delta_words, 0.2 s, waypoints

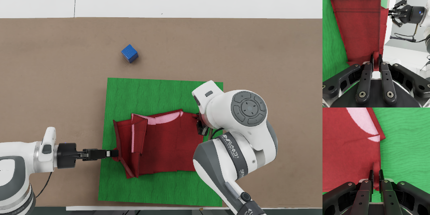R 127 735 60, -13 99 3, 23 0 97, 11. L -159 680 -64, 94 35 1, 35 -93 7, 14. Camera 863, -1 99 12, 100 1 0

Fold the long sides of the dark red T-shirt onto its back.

R right 1 up 4 near 6 tipleft 2 close 11 L right 2 down 4 away 10 tipaway 1 tipright 1 close 14
